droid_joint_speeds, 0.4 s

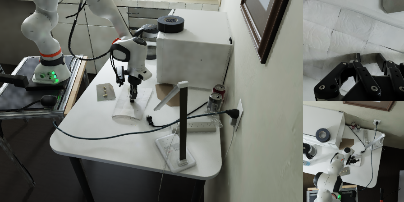R joints -11 29 -13 -128 0 148 -27, 453 -222 14, -18 -3 -98, -7 100 -1, 40. Camera 497 -1176 795, 5 76 -64, 100 -7 0

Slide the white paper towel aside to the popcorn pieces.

[-0.08, 0.05, -0.04, 0.09, 0.10, -0.07, 0.17, 0.55]
